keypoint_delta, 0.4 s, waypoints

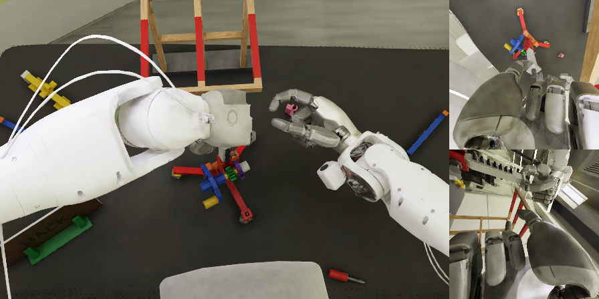R 94 775 329, -99 -15 -3, 9 -42 -90, 25, tips -49 -74 196, -45 -105 196, -28 -73 100, -8 -77 94, 10 -85 84. L -2 742 272, -9 96 25, 91 -2 41, 22, tips -48 77 193, -47 109 192, -28 77 99, -7 79 94, 11 85 83. Camera 1015, 0 95 32, 100 0 0

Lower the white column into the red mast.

R500500500500502504500498496t500499500i500501500m500500500 L500505500481500491521500509t500500500i500500500m500500500r500500500
